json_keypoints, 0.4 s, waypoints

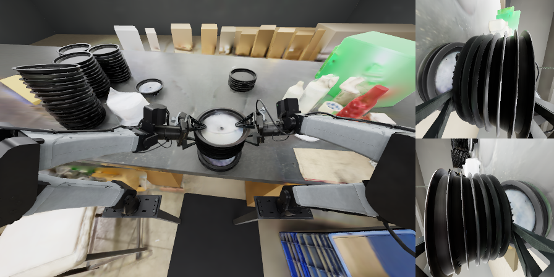R 262 -138 170, 19 91 -38, -2 -38 -92, 95. L 252 40 162, 23 -91 -35, 6 -35 94, 97. Camera -80 4 574, 60 0 -80, 1 -100 1
{"right": {"points": [239.3, -246.6, 215.6, 263.0, -115.9, 222.9, 260.9, -160.1, 116.9]}, "left": {"points": [223.9, 148.9, 204.0, 255.3, 19.9, 216.7, 248.8, 60.2, 107.5]}}

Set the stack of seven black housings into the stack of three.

{"right": {"points": [233.7, -250.5, 198.2, 252.3, -126.1, 195.6, 252.7, -150.7, 123.9]}, "left": {"points": [219.1, 143.7, 195.1, 247.9, 21.1, 189.6, 246.2, 48.0, 117.6]}}
